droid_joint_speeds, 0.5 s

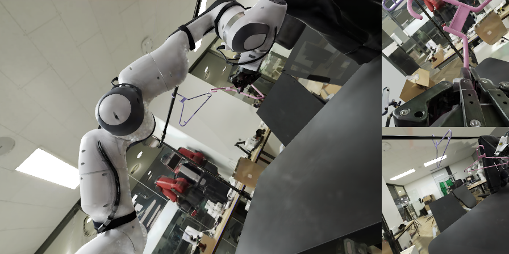R joints -40 49 7 -72 71 76 97, 677 -144 383, 24 97 -6, 73 -22 -64, 6. Camera -53 -562 327, 68 71 19, 48 -23 -85

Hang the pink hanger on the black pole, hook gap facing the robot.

[0.04, -0.21, 0.17, -0.14, 0.49, 0.46, 0.61, 1.00]
